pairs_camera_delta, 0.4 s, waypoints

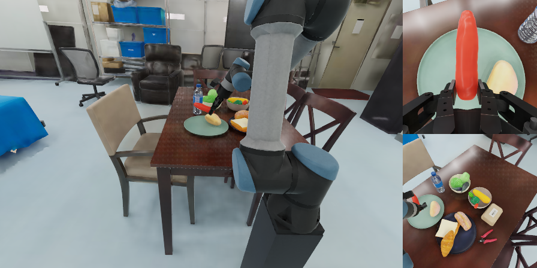R 60 -129 1019, -46 70 56, 34 -44 83, 29. Camera 502, 5 -87 -49

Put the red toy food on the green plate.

position x=-39 y=+72 z=-23 rotation rx=-2.7 ry=+0.9 rz=+8.1 grip=-29
